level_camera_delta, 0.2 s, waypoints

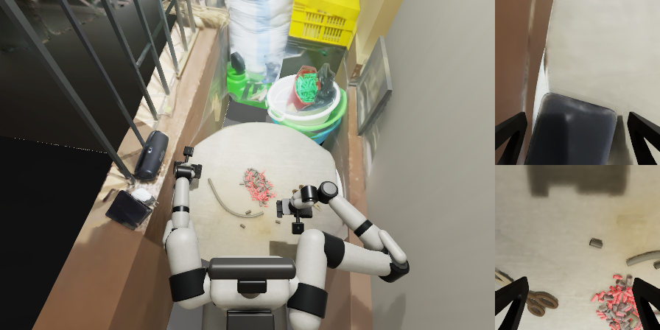R 205 1086 419, -3 100 -2, -100 -3 0, 89. L -252 1216 707, 6 83 55, 99 3 -15, 86. Camera 1242, 2 86 52, 100 -3 0

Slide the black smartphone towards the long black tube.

L500505500500500500501
